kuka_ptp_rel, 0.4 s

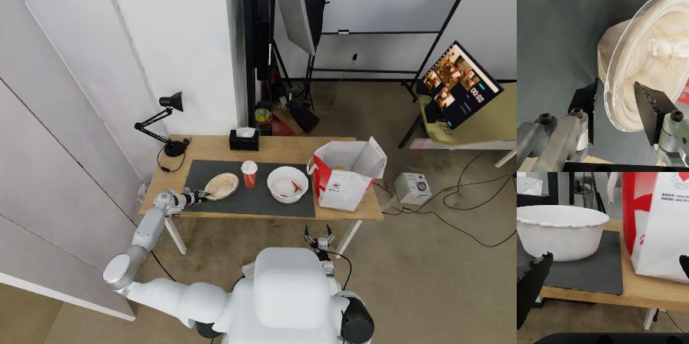R joints -103 85 32 131 0 0 0, 425 -213 116, 100 4 2, 4 -100 8, 101. L joints 2 -19 41 -76 -162 38 -24, 613 368 60, 55 -53 -65, 46 -45 76, 33. Camera -107 64 1179, 63 2 -78, 2 -100 0

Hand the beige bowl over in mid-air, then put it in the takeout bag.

L: PTP_REL {A1 0.08, A2 -1.35, A3 0.06, A4 0.87, A5 0.18, A6 -0.34, A7 -0.27}
L: GRIP(29.3)
